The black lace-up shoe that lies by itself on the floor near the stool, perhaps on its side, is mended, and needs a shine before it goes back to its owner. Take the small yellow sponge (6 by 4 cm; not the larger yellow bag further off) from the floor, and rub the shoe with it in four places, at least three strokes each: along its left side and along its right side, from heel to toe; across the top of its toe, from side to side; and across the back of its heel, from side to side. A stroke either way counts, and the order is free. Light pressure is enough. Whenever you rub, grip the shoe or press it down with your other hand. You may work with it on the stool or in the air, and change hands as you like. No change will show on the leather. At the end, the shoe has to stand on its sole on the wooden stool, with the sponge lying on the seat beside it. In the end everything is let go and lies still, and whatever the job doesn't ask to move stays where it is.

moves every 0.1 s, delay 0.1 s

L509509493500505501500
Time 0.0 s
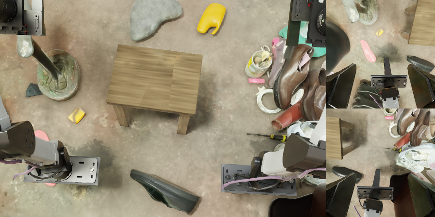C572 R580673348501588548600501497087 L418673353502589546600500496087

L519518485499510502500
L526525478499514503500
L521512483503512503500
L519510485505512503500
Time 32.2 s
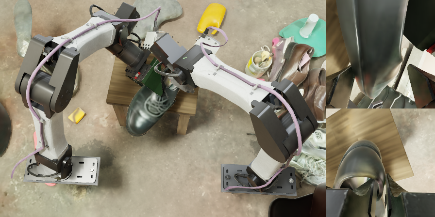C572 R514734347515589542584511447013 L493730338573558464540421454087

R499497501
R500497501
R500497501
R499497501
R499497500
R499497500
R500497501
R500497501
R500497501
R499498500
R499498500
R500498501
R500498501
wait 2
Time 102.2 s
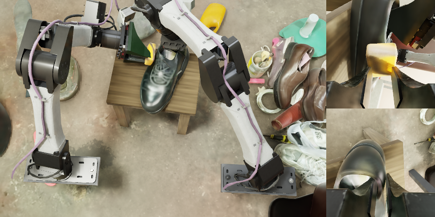C572 R513742375539590519590468470014 L489738372597525495525403497030

R496502497 L519506530501509501490
R496501497 L521504526499510500490
R496501497 L514501513498507500490
R496501497 L513499505496507500490
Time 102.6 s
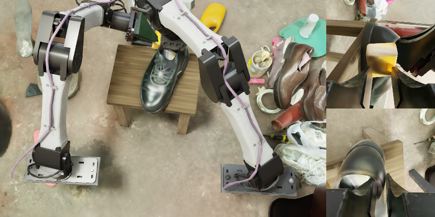C572 R513742375539590519590468470014 L495741385596526489525404490030

R495502497 L510497502494506499490
R495502497 L513496506495506499490
R495502497 L512495502494505498490
R496502497 L509493500494504498490
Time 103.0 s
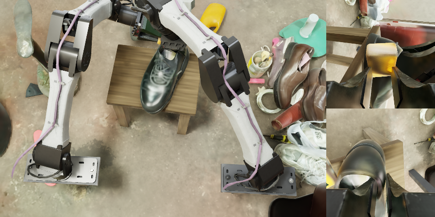C572 R513742375539590519590468470014 L499742388595527484526404490030

R496502497 L507492500495504498490
R496502497 L507491500495504497490
R495502497 L506490500496504497490
R495502497 L505490499495503497490
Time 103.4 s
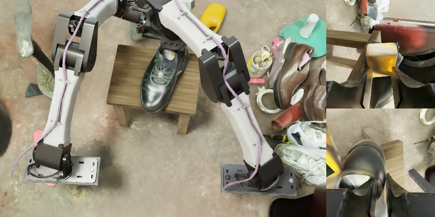C572 R513742375539590519590468470014 L502743390594527482526404490030

R496502497 L503490499495503497490
R496502497 L501490498495502497490
R496502497 L499490497495502497490
R496502497 L497489496495502497490
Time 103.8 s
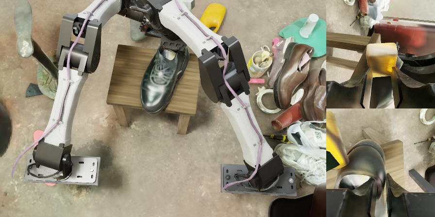C572 R513742375539590519590468470014 L504743391594527480526404490030

R496502497 L496489497496501496490
R496502497 L496489497496501496490
R495502497 L496489496496501496490
R496502497 L496490497497501497490
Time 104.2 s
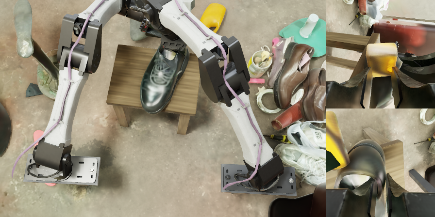C572 R513742375539590519590468470014 L504743391594526479525404491030

R495502497 L497491498497500498490
R496502497 L497492499497500498490
R496502497 L497494499497500498490
R495502497 L498495498497500499490
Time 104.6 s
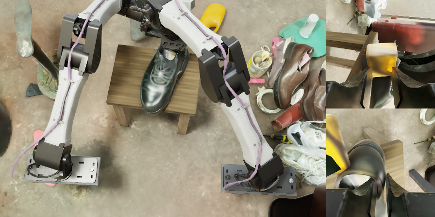C572 R513742375539590519590468470014 L504742390594525478524403491030

R495502497 L499496498
R496502497 L500498499
R496502497
R496502497
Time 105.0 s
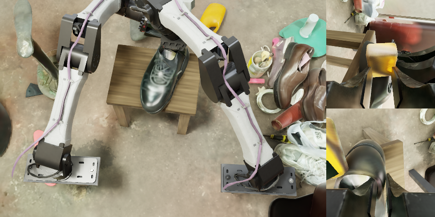C572 R513742375539590519590468470014 L503741390595524478523403493030

R496502497
R496502497
R496502497 L486495499501499500490
R495502497 L472491498501498501490
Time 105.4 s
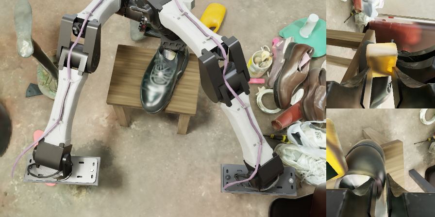C572 R513742375539590519590468470014 L503741390595523478522403493030

R496502497 L463488495501497501490
R496502497 L458484486501495503490
R495502497 L459481478504493504490
R496502497 L464475476508493504490
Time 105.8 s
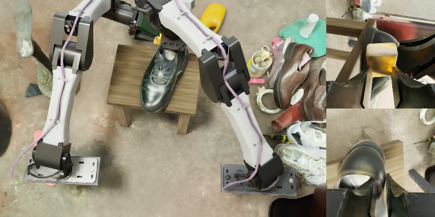C572 R513742375539590519590468470014 L492740383596522480523403506030

R495502497 L471474478515493503490
R496502497 L474479480517492504490
R495502497 L476487480515492505490
R496502497 L478494480514491506490
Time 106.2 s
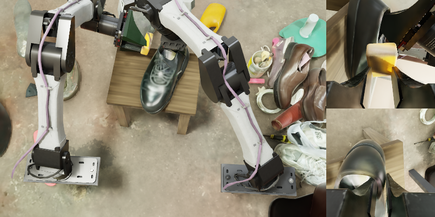C572 R513742375539590519590468470014 L484731371597522486522403505030

R496502497 L479499479514490508490
R496502497 L482502479513491508490
R496502497 L484504479514490509490
R495502497 L486506479514489509490
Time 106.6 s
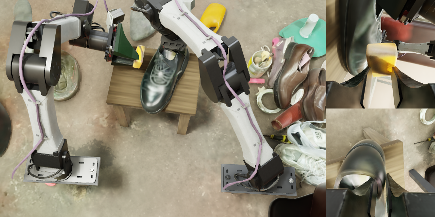C572 R513742375539590519590468470014 L479730360597524493524403505030

R495502497 L487508478513489509490
R496502497 L491512480513488509490
R496502497 L494516481514488509490
R495502497 L496518481514488509490
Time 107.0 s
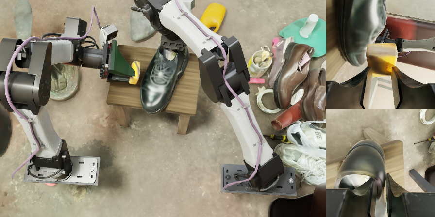C572 R513742375539590519590468470014 L477732345596527500527404507030

R496502497 L504520493514489508490
R496502497 L512522506515490507490
R496502497 L517517521514494505490
R496502497 L517512532513496504490
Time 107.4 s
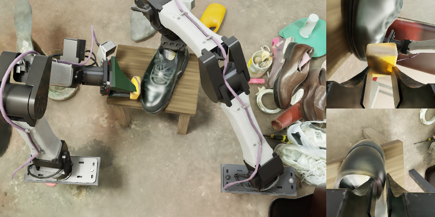C572 R513742375539590519590468470014 L480737340595530504530405506030

R495502497 L516509545511498503490
R496502497 L517505555511500502490
R496502497 L513504544511500502490
R496502497 L511504538507502502490
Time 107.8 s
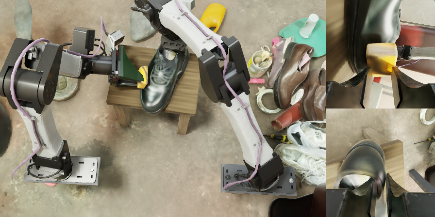C572 R513742375539590519590468470014 L484738353596529504529404501030

R496502497 L510505533504504501490
R496502497 L512505536504505501490
R496502497 L509505527505504502490
R496502497 L508506520505504502490
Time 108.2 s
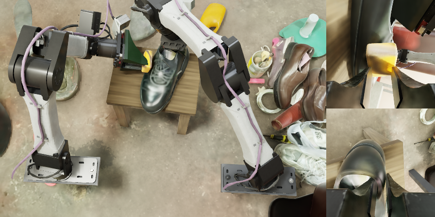C572 R513742375539590519590468470014 L487737364596527499527404500030

R496502497 L508507516504504502490
R496502497 L509508516504503502490
R496502497 L508509514505503503490
R496502497 L508508512505502503490
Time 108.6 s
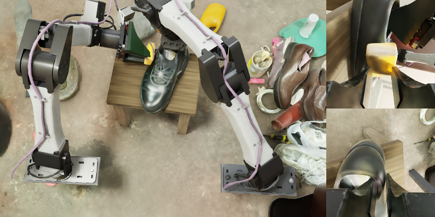C572 R513742375539590519590468470014 L488737369597525494525403500030

R496502497 L507508512506502503490
R496502497 L507509511506502503490
R496502497 L507509511506502503490
R496502497 L507509511506501503490
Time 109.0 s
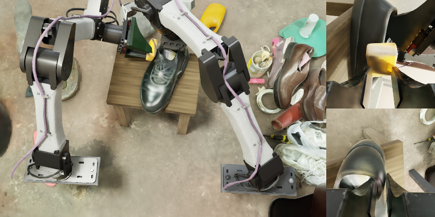C572 R513742375539590519590468470014 L490737372597525492525403499030

R496502497 L506509509506501503490
R496502497 L505509506506501503490
R495502497 L504509504506500503490
R496502497 L503509503506500503490
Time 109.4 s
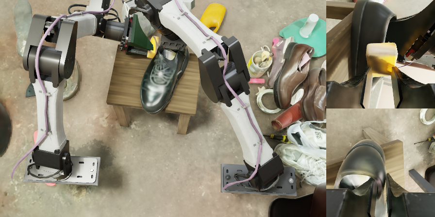C572 R513742375539590519590468469014 L490737373596525491525403499030

R496502497 L503509503506500503490
R496502497 L503509503506500503490
R496502497 L503509503505500503490
R496502497 L502509503505499503490
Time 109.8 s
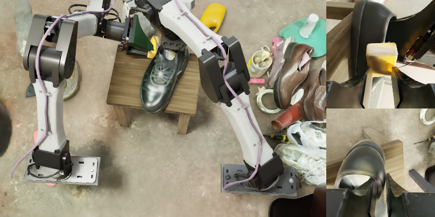C572 R513742375539590519590468469014 L490737373596525491525403498030

R496502497 L502508503504499503490
R495502497 L502508503503499503490
R496502497 L501507503503499502490
R496502497 L501507502502499502490
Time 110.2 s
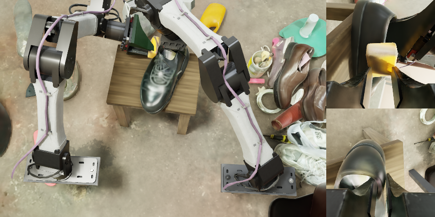C572 R513742375539590519590468469014 L491737373596525491525403496030

R496502497 L501506502
R496502497 L501505500
R496502497 L500504498
R496502497 L500503497
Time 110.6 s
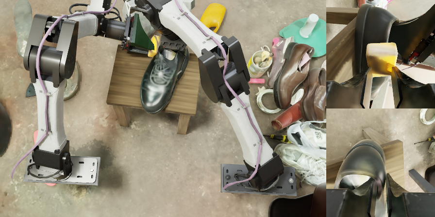C572 R513742375539590519590468469014 L491738375596527493527404493030

R496502497 L500502497
R496502497 L500502497
R496502497 L508503509497503500490
R496502497 L517504521497506499490
R496502497 L522503528498508498490
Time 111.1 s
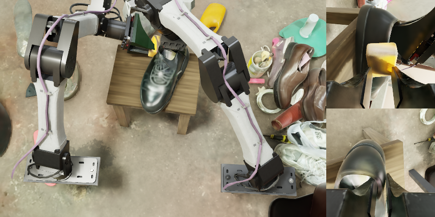C572 R513742375539590519590468469014 L492740378596526491526404496030

R495502497 L529501526497507498490
R496502497 L532496519492506498490
R496502497 L531491518487504498490
R496502497 L509482508490504497490
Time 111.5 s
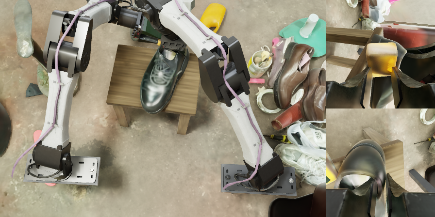C572 R513742375539590519590468469014 L501745390595527487526404490030

R496502497 L482473498492504497490
R495502497 L458467492495504497490
R496502497 L460468492495503496490
R496502497 L457469482493499496490
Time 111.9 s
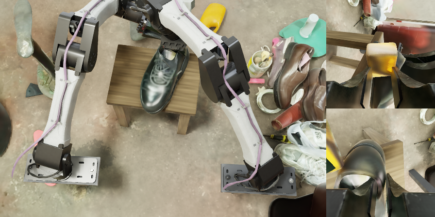C572 R513742375539590519590468469014 L499743390594531482528405486030

R496502497 L458470472492495496490
R495502497 L458464468493493496490
R496502497 L463449475501490495490
R496502497 L468442482509489494490
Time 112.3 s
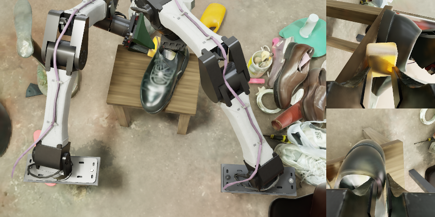C572 R513742375539590519590468469014 L488745377593531482532405500030

R496502497 L473446483509490494490
R495502497 L476457482508489495490
R496502497 L476466479506488496490
R496502497 L477471478504489497490
